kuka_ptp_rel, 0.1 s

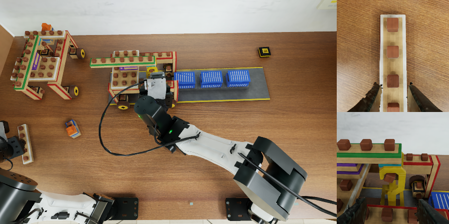R joints 53 109 66 21 44 19, 396 92 189, 96 12 -27, 11 -99 -6, 48. L joints 66 107 65 -24 21 41, 221 600 53, 48 19 -86, 37 -93 -1, 27. Camera 60 36 785, 36 1 -93, 0 -100 -1

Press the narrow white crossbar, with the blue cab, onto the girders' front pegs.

R: GRIP(48.4)
L: PTP_REL {A1 -0.31, A2 0.62, A3 -0.07, A4 0.81, A5 -0.21, A6 -0.47}
L: GRIP(26.1)
